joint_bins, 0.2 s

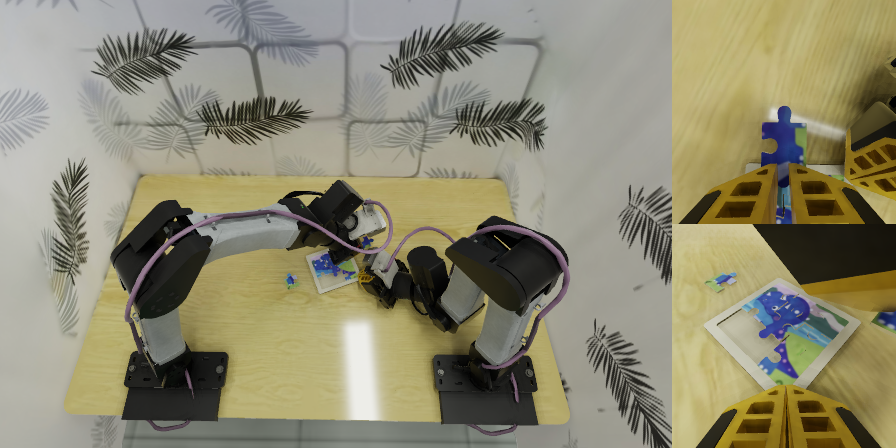R joints 36 106 8 66 -25 -15, 206 -71 16, 37 80 -47, 91 -42 0, 0. L joints -51 108 68 -20 7 14, 264 -51 66, 22 -47 -86, -92 -40 -2, 7. Camera -123 -16 866, 48 1 -88, 1 -100 0

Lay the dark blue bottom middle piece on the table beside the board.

129 128 128 129 129 129 0 127 141 144 125 128 126 7
